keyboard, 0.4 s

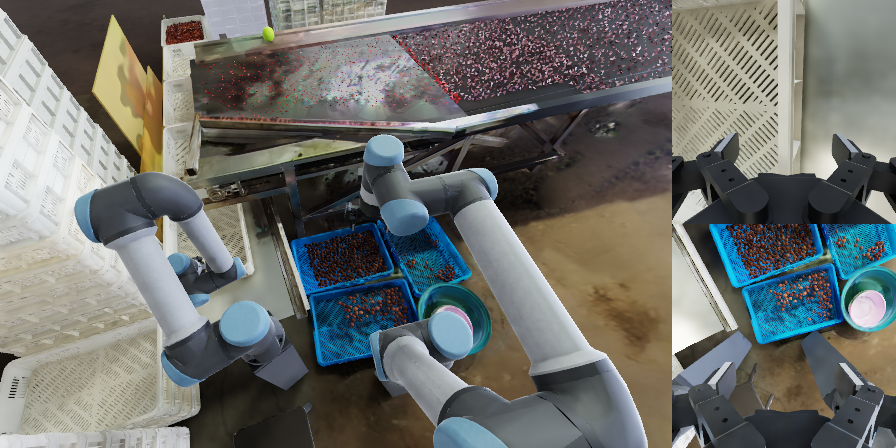R 95 664 436, 0 100 3, 100 0 -8, 85. L -569 1148 503, -9 96 26, 31 27 -91, 85. Camera 1292, 0 83 56, 100 0 0

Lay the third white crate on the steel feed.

L> d6 r66 s19 i10 j3
